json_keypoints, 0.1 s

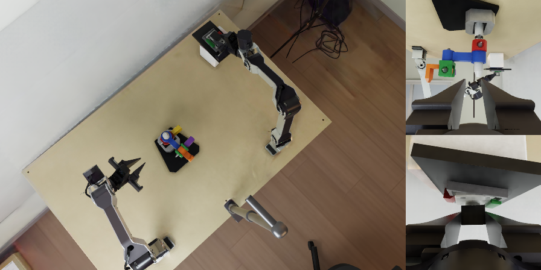R 512 -434 155, 88 7 -48, -9 100 -2, 32. L 306 159 212, 6 -86 -51, 100 8 -1, 23. Camera 44 72 1495, 14 -13 -98, -66 -75 0
{"right": {"points": [407.0, -442.7, 212.2, 514.6, -460.2, 155.6, 509.9, -408.4, 154.5]}, "left": {"points": [298.7, 262.4, 272.4, 327.9, 161.0, 211.3, 284.9, 157.6, 211.8]}}

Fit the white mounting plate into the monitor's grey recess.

{"right": {"points": [404.5, -439.2, 188.3, 505.4, -447.9, 121.4, 502.6, -411.0, 122.6]}, "left": {"points": [298.6, 262.3, 272.3, 328.1, 161.0, 211.2, 284.4, 157.4, 211.6]}}
